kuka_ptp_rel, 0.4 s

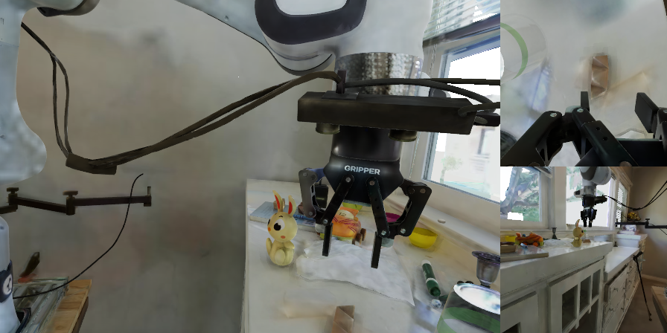R joints -30 9 0 -104 0 114 -79, 529 -303 108, 0 0 -100, -77 63 0, 51. Camera 308 -579 248, 30 94 -14, 95 -29 8

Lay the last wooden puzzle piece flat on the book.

PTP_REL {A1 0.62, A2 1.62, A3 -0.03, A4 -2.42, A5 -0.01, A6 4.06, A7 0.57}
GRIP(50.9)
